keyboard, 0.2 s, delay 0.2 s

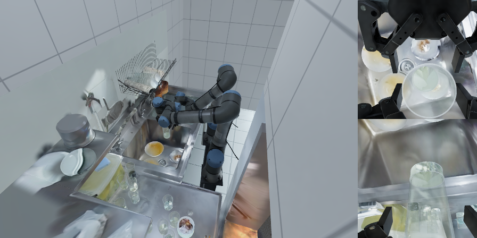R -94 1068 1116, -36 70 -62, 87 1 -50, 88. L -106 1025 1092, 13 97 22, 87 0 -50, 67. Camera 1604, 0 66 76, 100 0 0

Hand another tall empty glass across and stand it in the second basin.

R> a1 f2 s2 x40 L> d2 w2 x40
